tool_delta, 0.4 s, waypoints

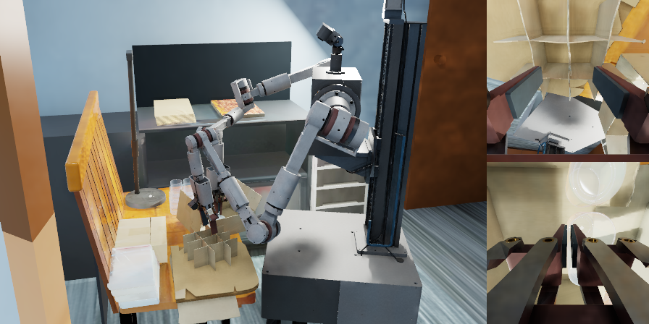R -99 835 1703, -2 100 -1, -87 -2 -49, 4. L -114 771 1463, 16 98 8, -49 1 87, 62. Camera 897, 0 34 94, 100 0 0

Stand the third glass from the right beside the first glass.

R503474411500500500496 L500499502500500500501
